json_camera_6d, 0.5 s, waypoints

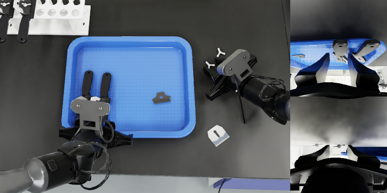R 184 -80 918, -54 -47 70, -77 62 -18, 37. L -111 66 829, 8 -31 95, -99 -10 5, 38. Camera 846, 0 -35 -94
{"right": {"position": [0.184, -0.080, 0.918], "rotation": [0.346, 0.633, 0.692, -0.765, 0.617, -0.182], "gripper": 0.037}, "left": {"position": [-0.111, 0.066, 0.829], "rotation": [-0.075, 0.946, 0.316, -0.994, -0.096, 0.053], "gripper": 0.038}}

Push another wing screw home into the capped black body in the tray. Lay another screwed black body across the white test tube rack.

{"right": {"position": [0.186, -0.078, 0.921], "rotation": [0.354, 0.641, 0.681, -0.771, 0.612, -0.176], "gripper": 0.036}, "left": {"position": [-0.115, 0.070, 0.834], "rotation": [-0.073, 0.951, 0.300, -0.995, -0.091, 0.047], "gripper": 0.039}}
